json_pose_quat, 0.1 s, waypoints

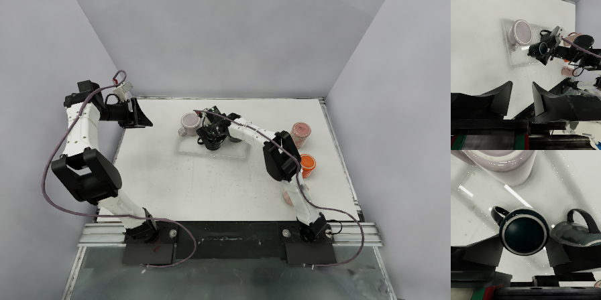R 427 67 55, 42 35 -84, 65 -76 1, 84. L 381 332 242, 50 -58 -65, -24 -81 53, 46. Camera -112 12 858, 51 0 -86, 0 -100 0
{"right": {"position": [0.427, 0.067, 0.055], "rotation": [0.096, -0.899, -0.332, -0.269], "gripper": 0.084}, "left": {"position": [0.381, 0.332, 0.242], "rotation": [0.306, 0.907, -0.038, 0.287], "gripper": 0.046}}

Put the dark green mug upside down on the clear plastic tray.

{"right": {"position": [0.424, 0.065, 0.046], "rotation": [0.099, -0.900, -0.331, -0.266]}, "left": {"position": [0.382, 0.332, 0.241], "rotation": [0.305, 0.907, -0.040, 0.287], "gripper": 0.047}}
